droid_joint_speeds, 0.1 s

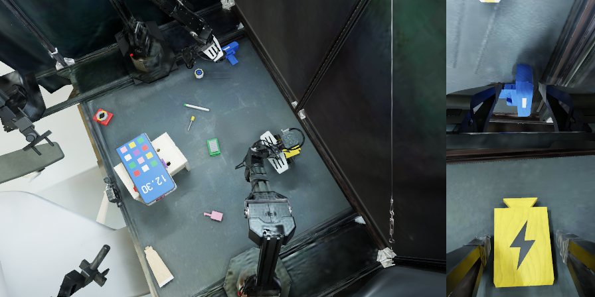R joints -25 27 21 -72 48 124, 320 -124 13, 76 -5 -64, -5 -100 1, 59. L joints 57 -9 55 28 30 118, 268 357 31, 35 4 -94, -11 99 0, 51. Camera -40 -298 1037, 13 27 -95, 90 -44 0

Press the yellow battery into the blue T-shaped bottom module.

[-0.01, 0.00, 0.00, -0.01, -0.01, 0.00, 0.00, 0.01, 0.00, 0.01, 0.00, -0.01, 0.00, 0.13]
